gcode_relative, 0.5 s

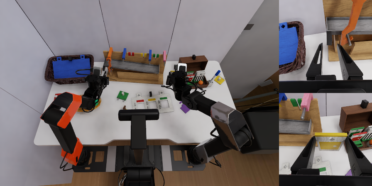R 380 -202 204, 91 -7 -40, -8 -100 -2, 56. L 449 217 137, 96 -6 -26, -9 -99 -11, 28. Camera -113 -1 855, 50 -1 -87, -1 -100 0

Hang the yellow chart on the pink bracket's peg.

T1 G91 G1 X7.5 Y39.0 Z13.8 A-1.8 B-4.6 C-1.9 S14.9
T2 G91 G1 X0.0 Y0.0 Z0.0 A0.0 B0.0 C0.0 S28.4
